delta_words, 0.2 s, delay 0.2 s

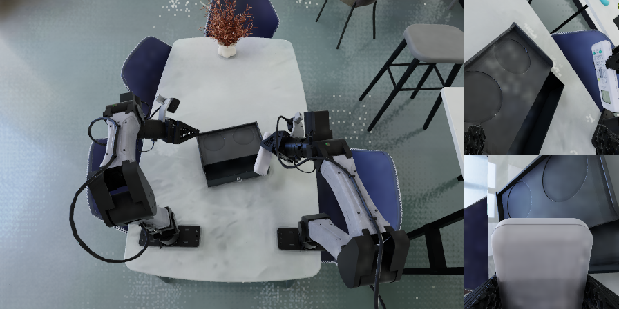R 108 683 423, -64 64 43, 70 72 -2, 50. L -138 648 462, 85 45 27, 51 -61 -60, 74. Camera 871, -1 87 50, 100 1 0

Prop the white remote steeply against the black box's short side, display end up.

R left 9 up 25 away 1 tipaway 6 ccw 2 tipleft 3 close 11 L right 4 up 5 near 3 tipright 3 close 1
